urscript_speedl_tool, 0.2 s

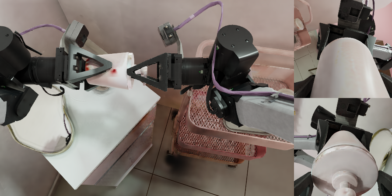R -25 372 220, -100 2 2, 3 85 53, 73. L -82 371 222, 100 0 0, 1 -96 -27, 69. Camera 607, 0 92 40, 100 1 0

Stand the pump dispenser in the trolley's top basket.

speedl(in_tool([0.001, 0.002, -0.002, 0.01, 0.00, 0.33]), a=5) # right
rq_move(88) # right
speedl(in_tool([-0.002, 0.004, 0.000, -0.01, -0.01, 0.97]), a=5) # left
rq_move(107) # left
